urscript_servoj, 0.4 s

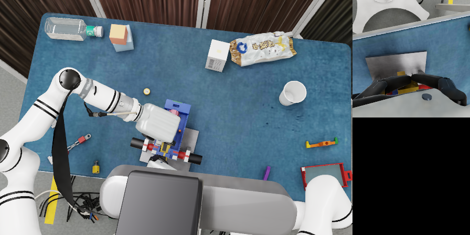R joints 53 -91 3 -119 -70 49 -79, 236 46 130, 22 18 -96, 13 97 21, 0, tips -10 87 124, -7 113 129, -15 88 81, -33 87 76, -52 92 73. L joints -58 -91 -72 -53 47 -79 90, 326 47 175, -22 3 -97, -15 -99 0, 26, tips -7 73 137, -6 123 144, 6 89 89, 23 90 84, 42 97 82. Camera 197 -20 1105, 21 3 -98, 13 -99 0
servoj([0.9292, -1.5927, 0.0576, -2.0837, -1.2236, 0.8592, -1.3870]) # right
rq_move(255) # right
set_thumb([-0.010, 0.087, 0.124]) # right
set_index([-0.007, 0.113, 0.129]) # right
set_middle([-0.015, 0.088, 0.081]) # right
set_ring([-0.033, 0.087, 0.076]) # right
set_little([-0.052, 0.092, 0.073]) # right
servoj([-1.0088, -1.5879, -1.2505, -0.9295, 0.8246, -1.3702, 1.5701]) # left
rq_move(190) # left
set_thumb([-0.007, 0.073, 0.137]) # left
set_index([-0.006, 0.123, 0.144]) # left
set_middle([0.006, 0.089, 0.089]) # left
set_ring([0.023, 0.090, 0.084]) # left
set_little([0.042, 0.097, 0.082]) # left

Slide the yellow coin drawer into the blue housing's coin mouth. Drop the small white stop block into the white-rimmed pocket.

servoj([0.9133, -1.6169, 0.0357, -2.1200, -1.2071, 0.8889, -1.4488]) # right
servoj([-1.0099, -1.5861, -1.2526, -0.9266, 0.8227, -1.3732, 1.5716]) # left
rq_move(173) # left
set_thumb([-0.007, 0.074, 0.137]) # left
set_index([-0.006, 0.122, 0.144]) # left
